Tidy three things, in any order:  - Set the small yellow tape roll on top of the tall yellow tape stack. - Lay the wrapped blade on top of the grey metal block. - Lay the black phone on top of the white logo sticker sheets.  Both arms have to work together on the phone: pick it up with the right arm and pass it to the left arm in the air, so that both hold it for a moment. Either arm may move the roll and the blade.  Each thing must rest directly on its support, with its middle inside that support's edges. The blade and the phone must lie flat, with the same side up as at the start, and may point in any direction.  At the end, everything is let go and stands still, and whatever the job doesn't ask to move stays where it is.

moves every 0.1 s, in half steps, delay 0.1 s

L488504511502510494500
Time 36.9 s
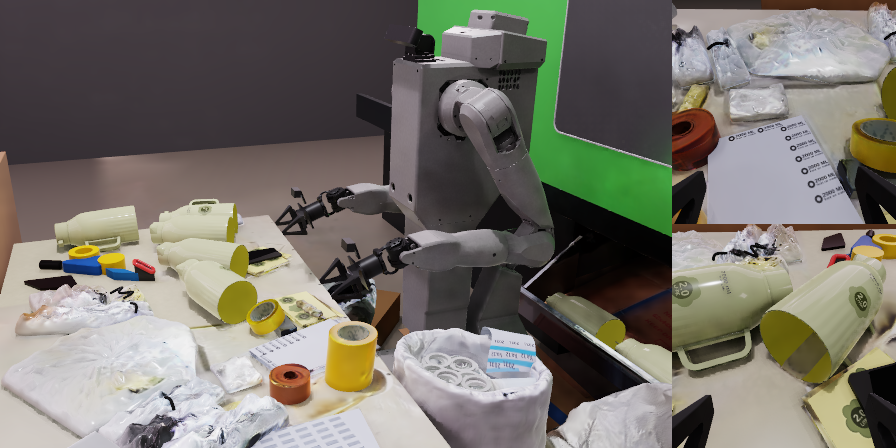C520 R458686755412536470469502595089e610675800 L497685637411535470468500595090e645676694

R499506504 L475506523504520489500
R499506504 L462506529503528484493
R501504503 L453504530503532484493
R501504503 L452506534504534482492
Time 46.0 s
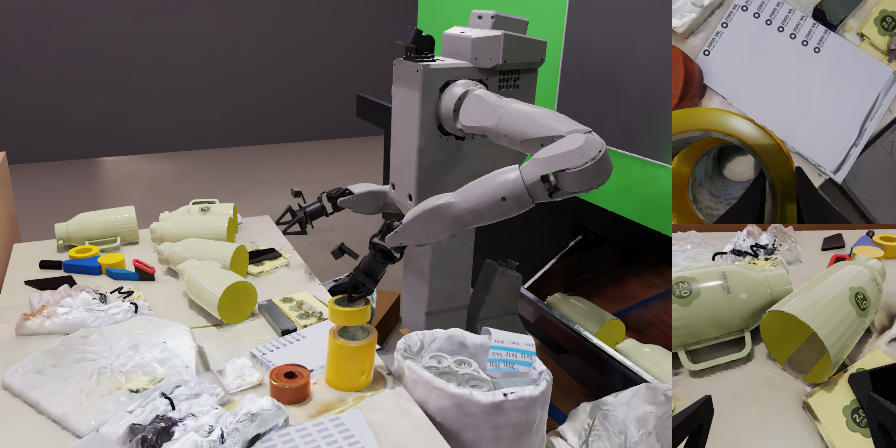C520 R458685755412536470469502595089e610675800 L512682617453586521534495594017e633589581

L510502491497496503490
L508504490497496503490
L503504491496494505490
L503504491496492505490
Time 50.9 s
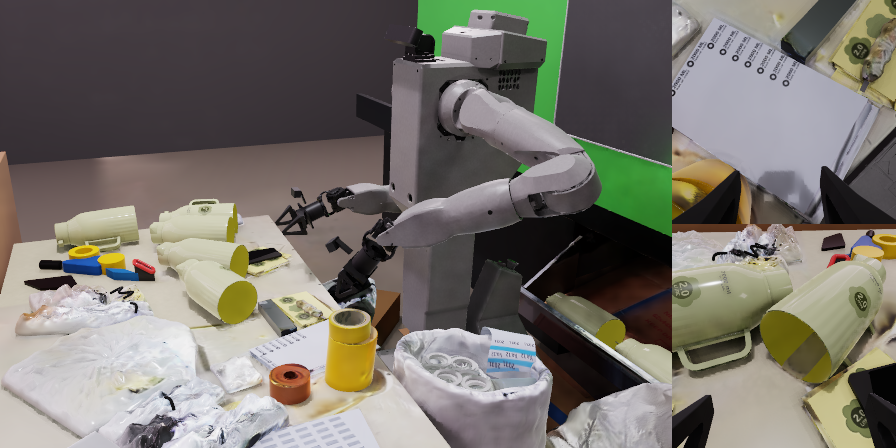C520 R458685755412536470469502595089e610675800 L505685635449582526542498591047e627603582

L471516575503516503505
L471520570502516505505
L472524568502516505506
L474530563503516503500
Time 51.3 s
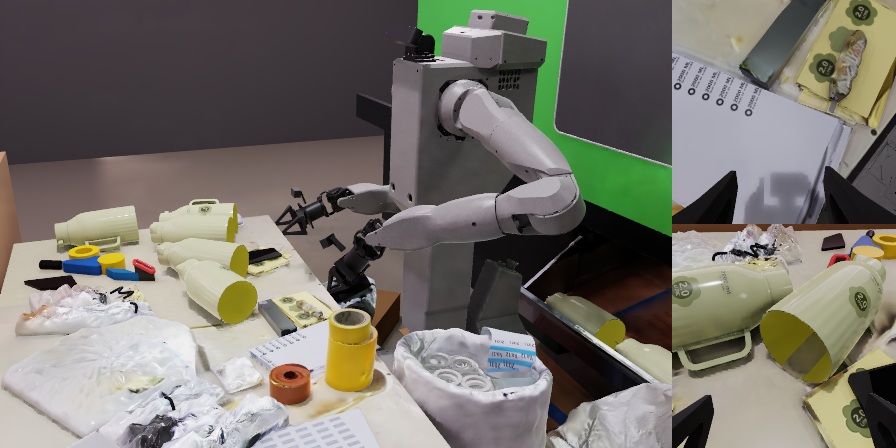C520 R458685755412536470469502595089e610675800 L501689650450580533552497585053e621615584

L472532560501516503505
L471532558501516503500
L470532560502516505505
L470530560502516505500
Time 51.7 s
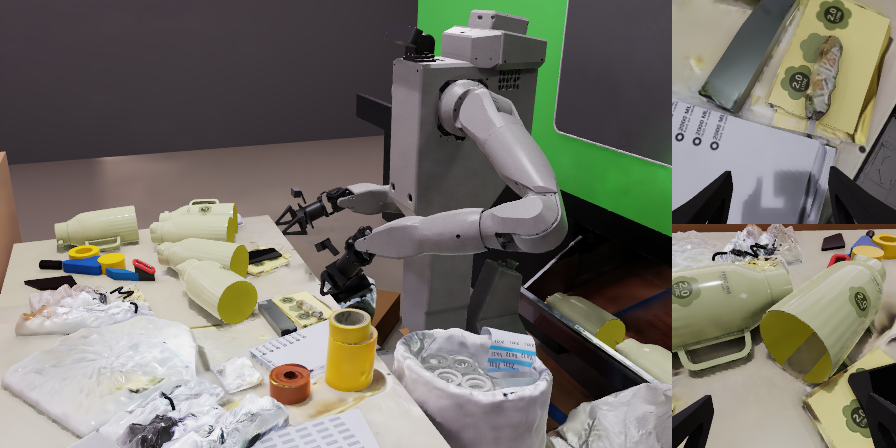C520 R458685755412536470469502595089e610675800 L497697661453580539562498579059e614626588

L472530560501514504505
L470528560502514505500
L478514537503510503500
L480512531501510503500
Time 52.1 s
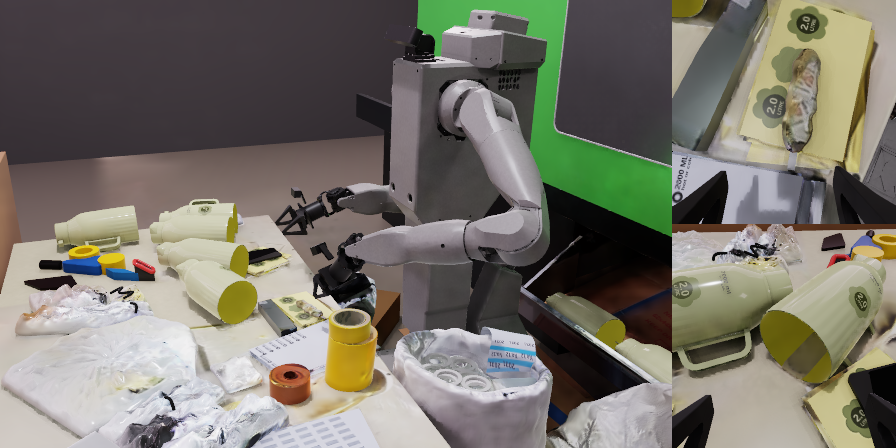C520 R458685755412536470469502595089e610675800 L493704672456578544569498573063e607635592

L482514528499510504500
L479512522501508504500
L486510529503510503500
L488510521501510503500
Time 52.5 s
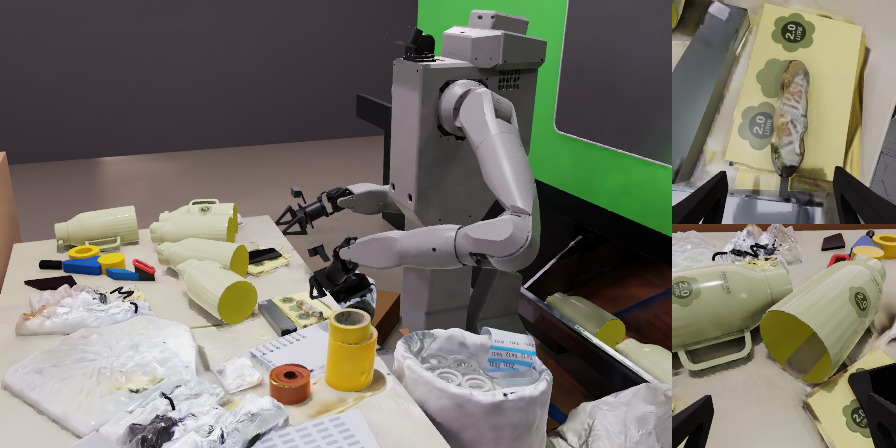C520 R458685755412536470469502595089e610675800 L491707677458578547573498568063e603638594

L485508514499508502500
L485504512501506503500
L487502512501506503500
L492506510501506503500
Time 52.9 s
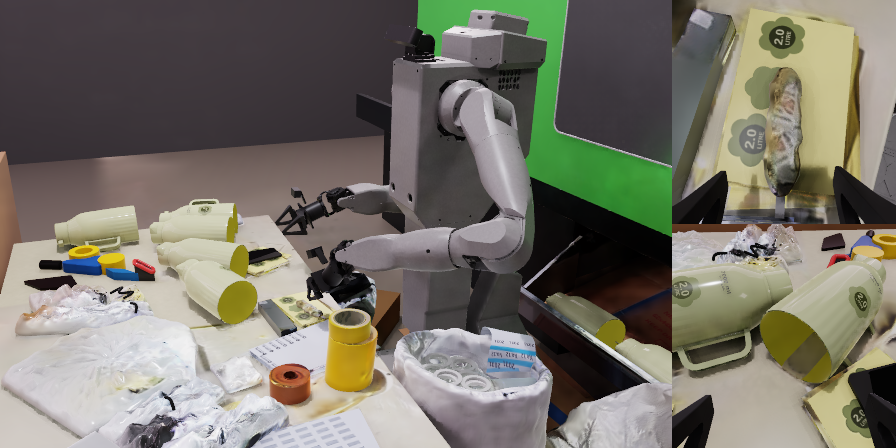C520 R458685755412536470469502595089e610675800 L490710679460577549577499564063e600640596

L492506510501508503500
L490506509501508503500
L489502507
L490496503
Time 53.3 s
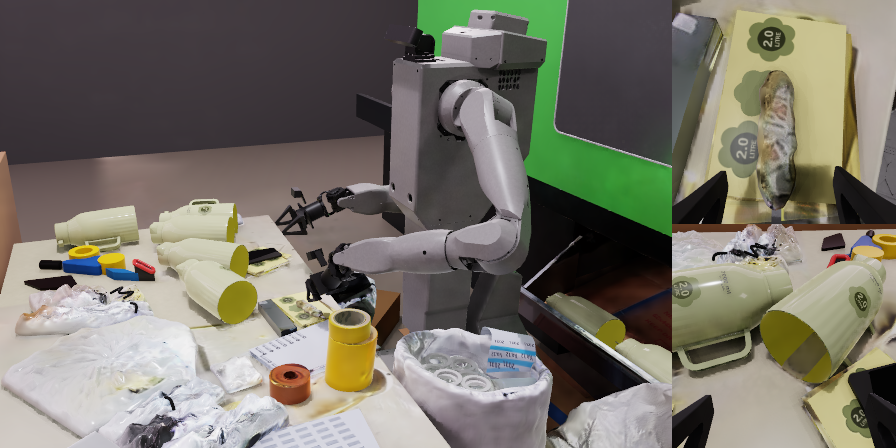C520 R458685755412536470469502595089e610675800 L489712681462577551579499561063e599641596

L496494501
L496496499
L496496499
L497496501
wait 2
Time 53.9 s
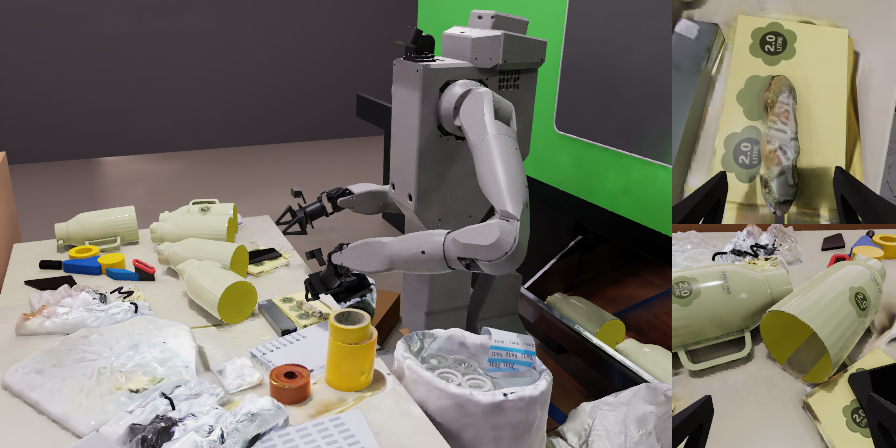C520 R458685755412536470469502595089e610675800 L489711681461577551579500561063e597642597

hold
L490516509
L483536517
L488530517
L491526520
L491526514
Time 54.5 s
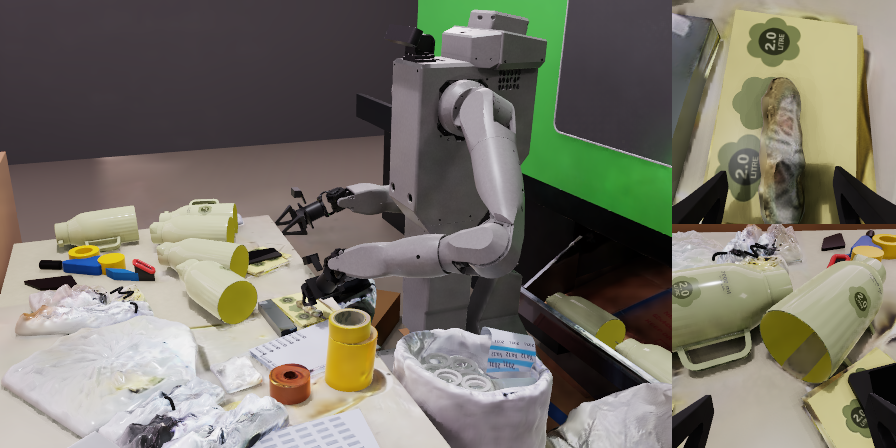C520 R458685755412536470469502595089e610675800 L487716684462577552580499560063e595645600

L490524509
L494524511
L497520509
L495520507
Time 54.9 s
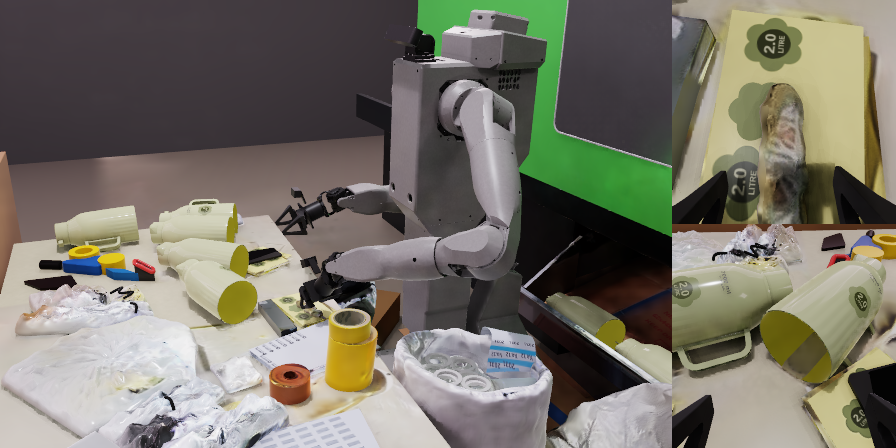C520 R458685755412536470469502595089e610675800 L484720685461577551580500560063e593647601

L498516506
L499516504
L499516504
L499518502
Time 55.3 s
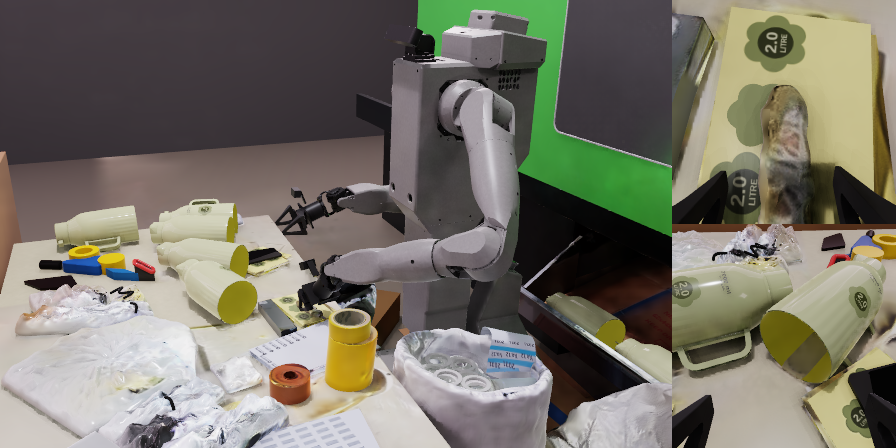C520 R458685755412536470469502595089e610675800 L484722686461576551580500560063e593648602

L501516504
L501512504500500500460
L501506503500500500460
L502504501500500500460
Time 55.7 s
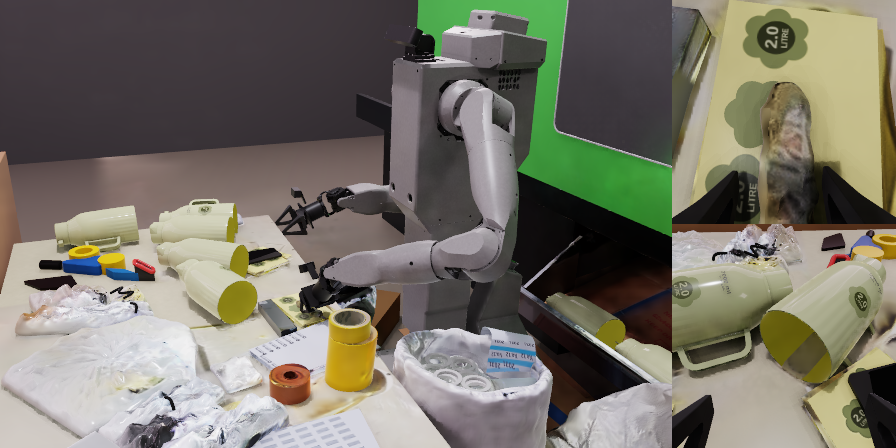C520 R458685755412536470469502595089e610675800 L483724686461576551580500560029e592648603

L502504501500500500472
L502504501500500500474
L503504499500500500474
L503504499498500499474
